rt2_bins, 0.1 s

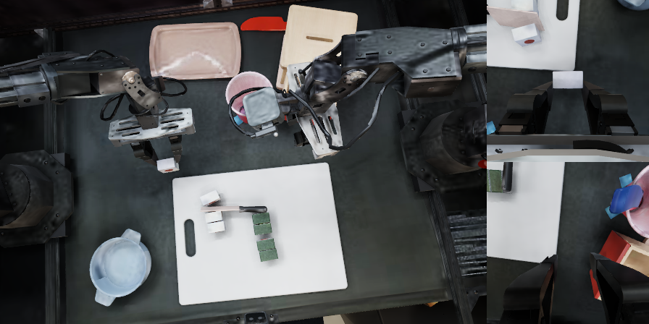R 38 -111 168, -10 18 -98, 99 13 -7, 35. L 36 143 87, -42 -3 -91, -5 100 -1, 35. Camera -111 -7 714, 19 -1 -98, -12 -99 -1

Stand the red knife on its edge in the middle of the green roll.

0 137 122 129 135 130 128 103 127 126 128 128 128 128 255
